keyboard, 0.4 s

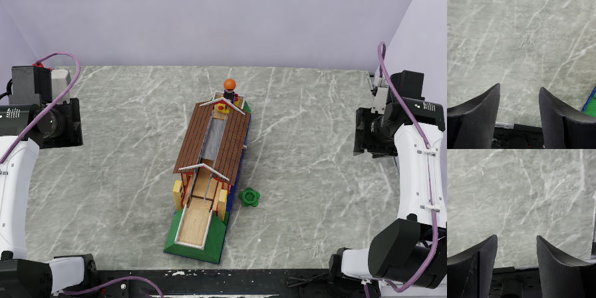R 366 755 467, 5 91 42, 99 0 -12, 43. L -331 712 458, -9 82 57, 99 1 14, 43. Camera 974, 3 85 52, 100 -3 0

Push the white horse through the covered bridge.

L> a35 f21 s5 k4 q3
